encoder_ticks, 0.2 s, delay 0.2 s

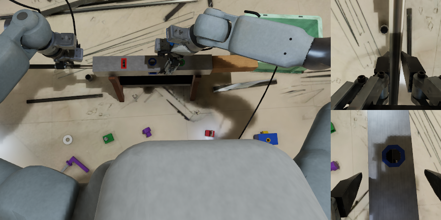R joints 13 56 -72 93 47 -34 -32, 428 44 282, -1 50 -87, 100 0 -1, 84. L joints 11 -24 39 -93 9 25 74, 427 371 260, 1 -1 -100, -100 1 -1, 15. Camera 101 26 1196, 16 0 -99, -2 -100 0
2200,2683,1224,3110,2583,1661,1687,84,2177,1776,2489,994,2151,2327,2889,15

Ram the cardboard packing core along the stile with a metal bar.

2345,2624,1124,3150,2567,1619,1594,101,2185,1841,2478,1124,2125,2145,2869,0
